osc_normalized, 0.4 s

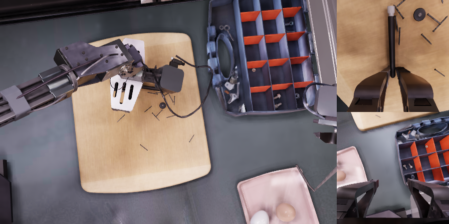R 75 -279 150, 11 39 -91, 97 -25 1, 54. L 222 84 31, 1 2 -100, -95 30 0, 7. Camera 14 24 888, 15 -2 -99, -14 -99 0

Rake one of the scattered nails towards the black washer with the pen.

[0.000, 0.000, 0.000, 0.000, 0.000, 0.000, -1.00, -0.020, 0.097, 0.063, 0.012, 0.011, -0.433, 1.00]
